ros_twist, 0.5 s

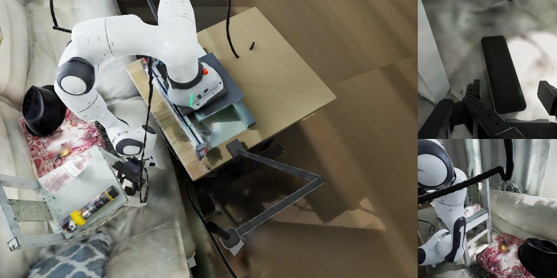R 418 121 5, 65 33 -68, 49 -87 4, 67. Camera 243 591 1358, -20 -34 -92, -86 51 0

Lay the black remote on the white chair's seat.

twist: {linear: {x: 0.000, y: 0.001, z: -0.001}, angular: {x: 0.00, y: 0.00, z: 0.00}}
gripper: {position: 0.067}
